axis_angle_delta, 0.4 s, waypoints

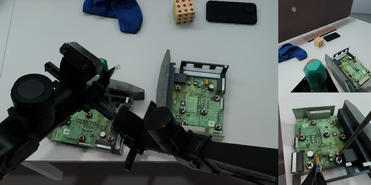R 230 70 64, 33 77 -55, 92 -39 1, 0. L 297 78 271, 73 -60 -32, -63 -78 1, 19. Camera 11 -2 847, 38 2 -93, 0 -100 -2

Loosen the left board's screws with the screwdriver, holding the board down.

right position: -0.2 -0.6 -1.1; rotation: -0.83 0.52 -0.20 2.5
left position: -0.4 -0.5 -0.1; rotation: -0.04 -0.10 -0.99 4.7; gripper: 0.0
